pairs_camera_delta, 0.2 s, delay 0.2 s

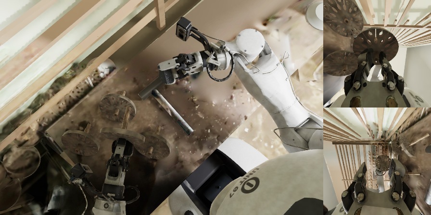R -1 -101 656, -97 24 -2, 2 19 98, 66. L -111 100 659, 14 -94 30, -4 -31 -95, 15. Camera 849, -5 -19 -98

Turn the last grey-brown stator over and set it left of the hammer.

R: position x=+13 y=-4 z=+9 rotation rx=+0.2 ry=+1.3 rz=+0.4 grip=+1 | L: position x=-19 y=+47 z=+0 rotation rx=-6.8 ry=-1.3 rz=+0.4 grip=-15
